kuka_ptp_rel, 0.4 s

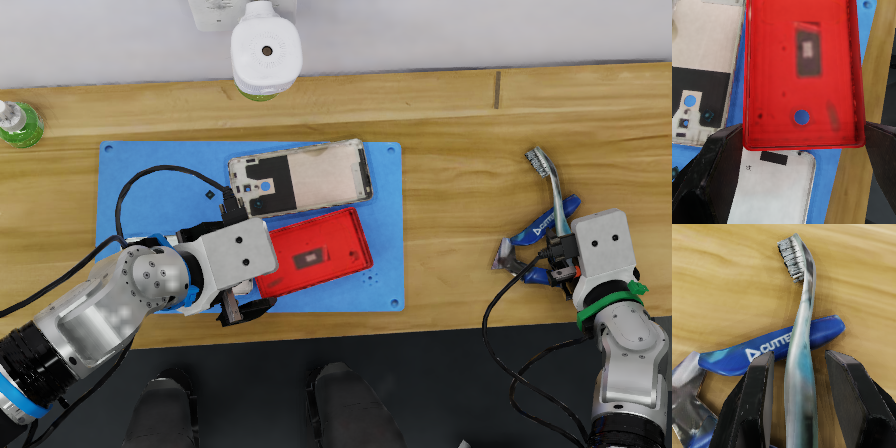R joints -9 -30 -8 33 7 7 29, 291 -295 23, 75 14 -65, 28 -95 11, 29. L joints -38 42 -51 -7 -21 39 -30, 241 37 66, 19 -60 -77, -95 -32 2, 65. Camera 144 9 864, 18 -6 -98, 1 -100 6

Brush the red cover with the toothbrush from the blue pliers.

R: PTP_REL {A1 6.54, A2 -4.67, A3 -1.40, A4 -15.19, A5 2.72, A6 9.82, A7 3.93}
R: GRIP(29.9)
L: PTP_REL {A1 -0.76, A2 -3.74, A3 -2.68, A4 6.54, A5 2.33, A6 -4.00, A7 -0.46}
L: GRIP(23.4)
